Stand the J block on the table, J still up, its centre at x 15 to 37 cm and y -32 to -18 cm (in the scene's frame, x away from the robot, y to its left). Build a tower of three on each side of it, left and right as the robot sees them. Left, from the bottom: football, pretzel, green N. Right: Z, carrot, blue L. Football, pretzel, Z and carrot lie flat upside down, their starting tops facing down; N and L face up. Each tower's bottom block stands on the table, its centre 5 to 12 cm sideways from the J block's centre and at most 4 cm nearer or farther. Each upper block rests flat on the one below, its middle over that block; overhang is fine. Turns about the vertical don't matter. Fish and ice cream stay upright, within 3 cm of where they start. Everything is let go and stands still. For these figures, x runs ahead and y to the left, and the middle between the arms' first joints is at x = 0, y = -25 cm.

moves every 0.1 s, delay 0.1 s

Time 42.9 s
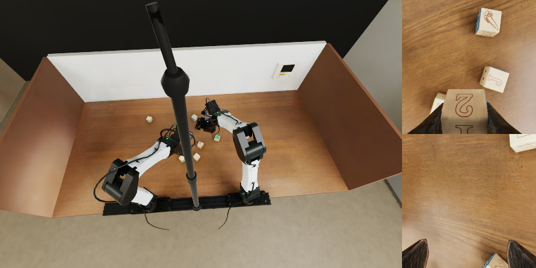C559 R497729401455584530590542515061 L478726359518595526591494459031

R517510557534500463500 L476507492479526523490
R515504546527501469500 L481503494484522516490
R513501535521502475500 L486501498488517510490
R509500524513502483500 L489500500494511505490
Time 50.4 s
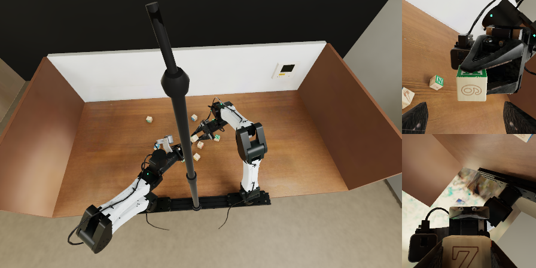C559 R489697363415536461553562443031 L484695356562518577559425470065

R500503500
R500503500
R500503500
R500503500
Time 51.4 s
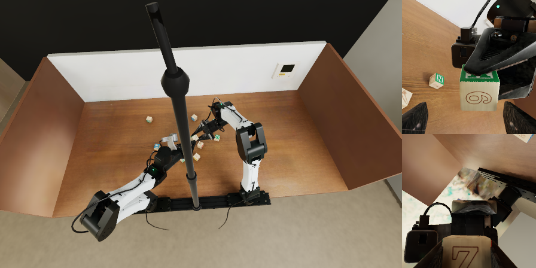C559 R489697363415536461553563443031 L490699361563521575559425471065

R500502500 L507485513504498499500
R500502500 L502486508504498499500
R500502500 L501488507503498500500
R500502500 L501489507502498500500
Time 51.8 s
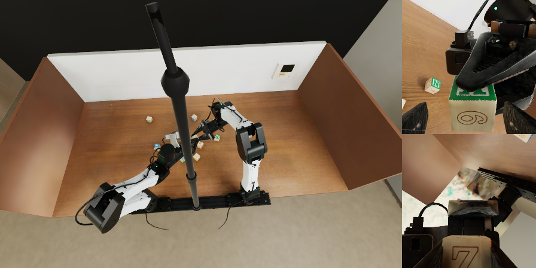C559 R489697363415536461553563443031 L491698363563520575559425470065

L501489507503498500500
L501492506
L500497503
L500498502501500500460
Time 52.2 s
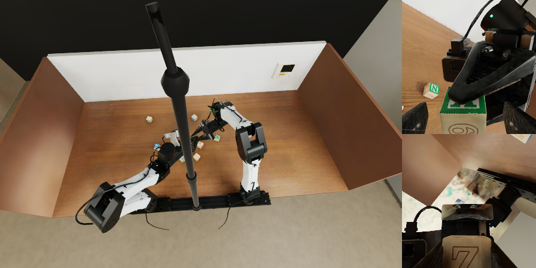C559 R489697363416536460554562443031 L491696365562518577559425470065

L501497501501500500460
L501498500500500500475
L501498500500501500489
L501497500501501500490
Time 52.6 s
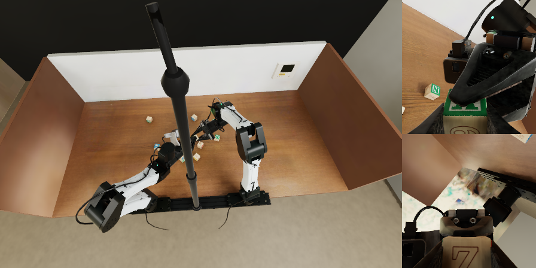C559 R489697363416536460553562443031 L491696365561518577560426470030

L501497500501501500490
R506498503501502500532 L501498500
R511496505502504500532 L500498500
R525497511508509499519 L496498495501500499490
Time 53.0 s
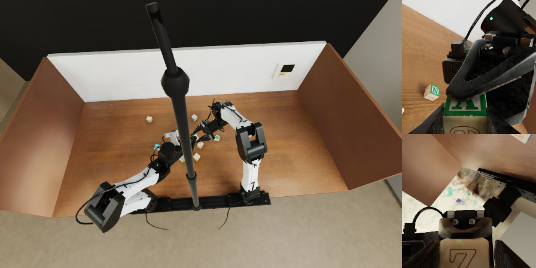C559 R490698364415536461553562442061 L491695365561517577560426469030

R535497514514512498500 L491499489501500498490
R543500517525514494500 L491503487500501502490
R545504518532515490500 L493514487498501507490
R546509519534517486500 L509531499491504519490
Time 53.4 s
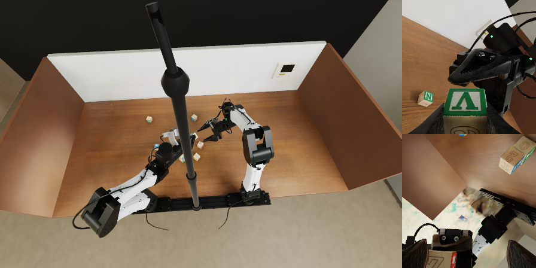C559 R502701371412545484547574451061 L490691363562516577560427467030

R548512520533519483500 L524537509486507528490
R551510521532522482500 L534533517486511533490
R553507522531525482500 L537531518487513535490
R555501520531527483500 L534533514488516535490
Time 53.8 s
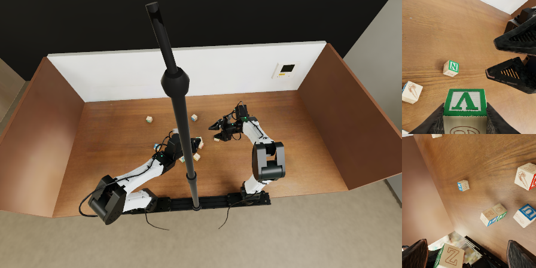C559 R515706379418555519549582472061 L498704366558550564578442475030

R557496519530528484500 L532537510488517535490
R559491514529530486500 L526540504488519534490
R560486511529531487500 L523542500488520534490
R561481504528532489500 L517543496487522533490
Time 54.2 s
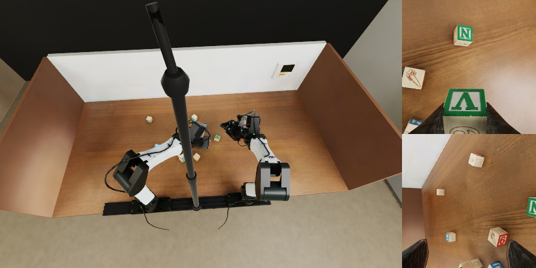C559 R535704386440547565556582492061 L509718368539585535590473465030

R561477499528533490500 L514543493486523532490
R559475491528533492500 L509542489485523530490
R557474486528532494500 L506540486485523529490
R545479485521526496500 L503531488489519522490
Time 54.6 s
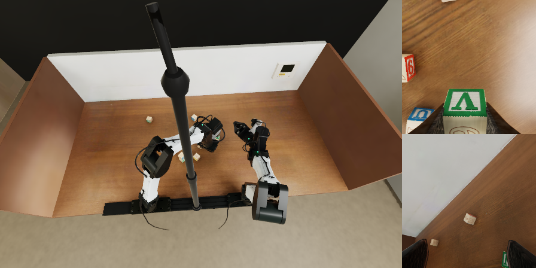C559 R550697386465525590562579502061 L513730364515598510586492449030

R535485487514520499500 L501524492492515515490
R521490493508513500500 L498513497496508509490
R513491496505508500500 L496508499499504505490
R508493498503505500500 L495507499500501504490
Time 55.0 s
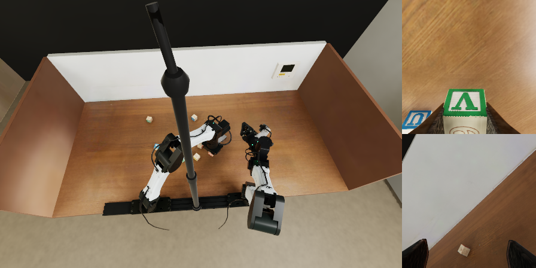C559 R559694383482513598564577502061 L515735363503600500577498437030

R506492498504504500500 L494508497499500504490
R505492498503503500500 L493508497499499504490
R505492498503503500500 L494508497499499504490
R504493499502503500500 L494508497499499503490
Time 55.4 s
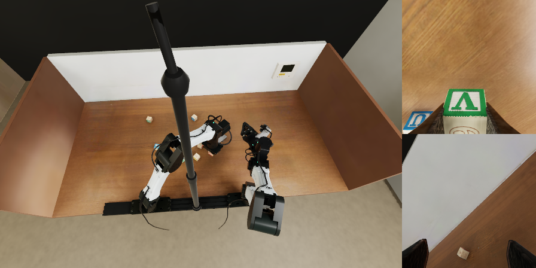C559 R560693382484511598564577502061 L515735363502600501577499436030

R503497500 L495507497499499503490
R501498500 L496506497498499502490
L496505497
L497504497
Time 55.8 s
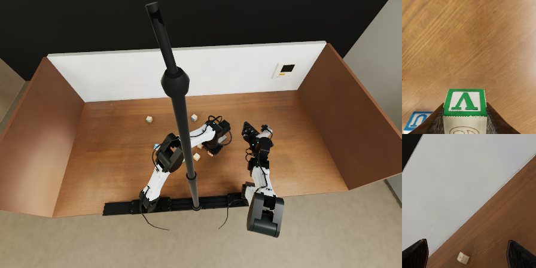C559 R561692382487510599564577501061 L515737363500600500577500436030

L497502498
L498502498
L498501498
hold
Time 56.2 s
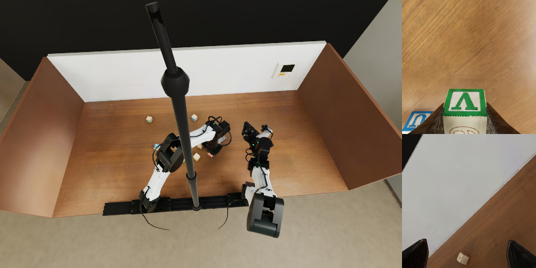C559 R561692382487510599564577501061 L514737362500600500577500436030

hold
hold
hold
L500507500
L500515501
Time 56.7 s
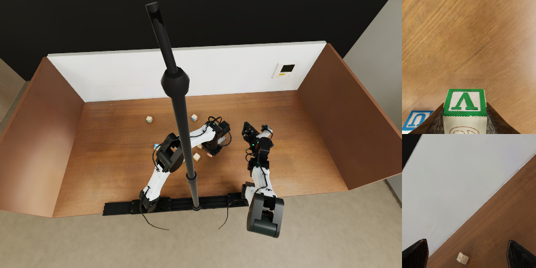C559 R561693382487510599564577501061 L514738361499600499577500436030

L500519501
L501519502
L500517501
L500514501
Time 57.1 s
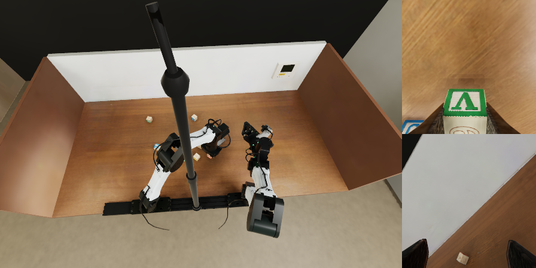C559 R561693382487510599564577501061 L513742361499600499577500436030

L500510502
L501507502
L501505502
L501504502
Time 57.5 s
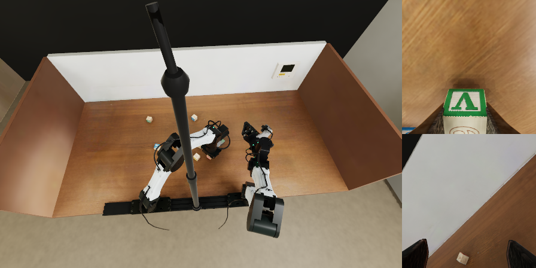C559 R561693382487510599564577501061 L513745361499600499577500436030

L501504502
L501504502
L501503501
hold
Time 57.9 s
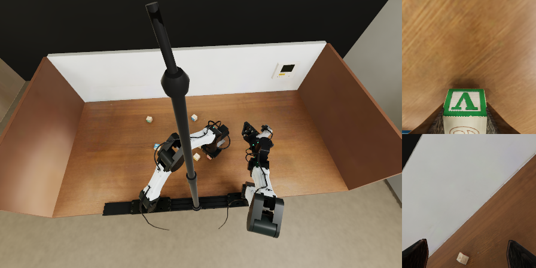C559 R561693382487510599564577501061 L513746361499600499577500436030

hold
hold
hold
L501500501501500500532
L501500501501500500532
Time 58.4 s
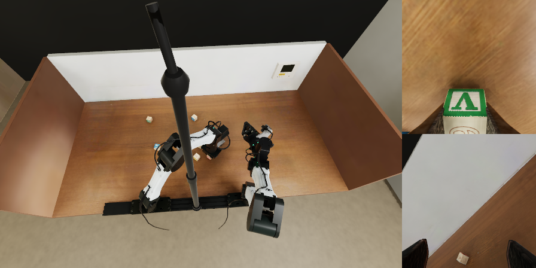C559 R561693382487510599564577501061 L514746361499600499577500436042

L499500501500500500519
L499500500
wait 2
L499494500
L499488500
L501472501
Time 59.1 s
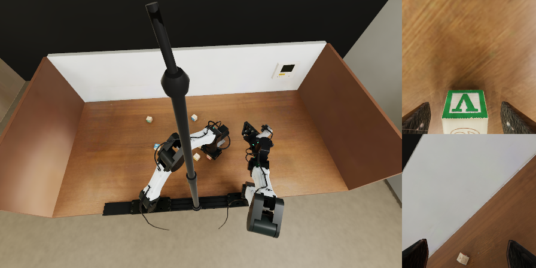C559 R561692382487510599564577501061 L513746361499600498577500436061

L503456503
L508448512506499494500
L508447518509498491500
L500457525515496487500
